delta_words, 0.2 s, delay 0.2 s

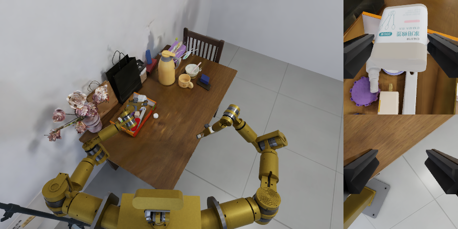R 224 1199 613, -17 95 26, 92 6 39, 64. L -237 1220 932, 11 64 76, 99 0 -14, 70. Camera 1334, 1 83 55, 100 -1 0

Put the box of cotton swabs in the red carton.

R right 0 open 1 L left 2 down 21 tipaway 0 close 15
